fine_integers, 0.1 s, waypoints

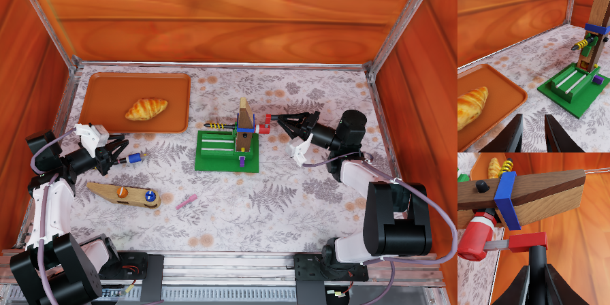R 358 -162 219, 48 87 -9, 12 3 99, 14. L 288 269 211, 65 -72 -25, -74 -67 0, 16. Camera -146 5 957, 48 -2 -88, 0 -100 3
35822,-16196,21897,6270,20373,19078,1399,28791,26898,21093,19669,-8774,15296,1623

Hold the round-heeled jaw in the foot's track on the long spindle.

35487,-16141,19535,8364,20635,19655,0,28801,26898,21140,19743,-8651,15289,1610
